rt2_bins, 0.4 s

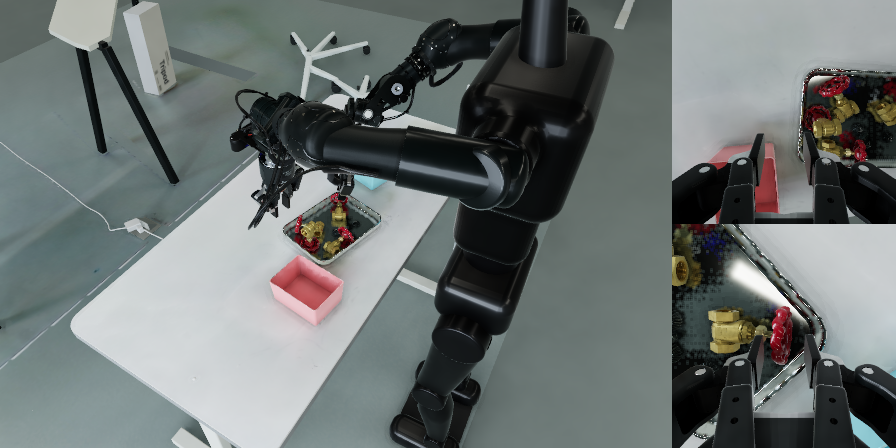R 417 -75 54, 20 8 -98, 51 -86 3, 34. L 448 158 172, 10 -7 -99, -23 -97 4, 35. Camera -94 826 956, 36 -61 -70, -87 -49 -2

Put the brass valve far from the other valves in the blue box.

0 129 129 126 128 129 128 255 128 128 128 128 128 128 155
